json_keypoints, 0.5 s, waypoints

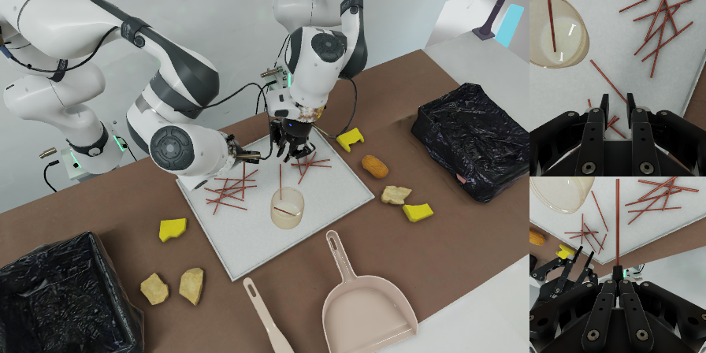R 436 -49 228, -33 47 -82, -66 -73 -16, 2. L 431 72 145, -2 -22 -98, -92 -38 11, 23. Camera 906 -237 961, -46 24 -85, 46 89 0
{"right": {"points": [475.2, -106.1, 325.7, 443.0, -41.0, 229.5, 428.4, -57.2, 225.9]}, "left": {"points": [433.5, 98.3, 262.2, 411.1, 64.2, 147.4, 450.3, 80.5, 142.9]}}

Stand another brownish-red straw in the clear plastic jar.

{"right": {"points": [555.1, -32.8, 326.6, 516.7, 56.8, 255.9, 499.2, 47.0, 255.9]}, "left": {"points": [370.8, 108.1, 167.8, 341.7, 116.7, 49.8, 378.7, 136.8, 49.7]}}
